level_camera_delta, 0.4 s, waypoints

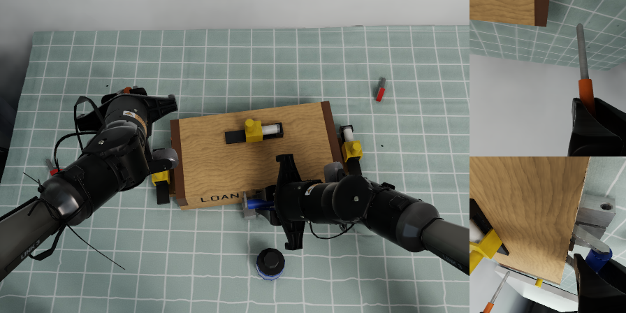R 25 775 234, -54 81 23, 12 34 -93, 16. L -184 671 379, -14 65 75, -98 2 -20, 14. Camera 849, -3 93 38, 100 3 0

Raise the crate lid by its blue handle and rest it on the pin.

R501463514503502501484 L500500500500500500486
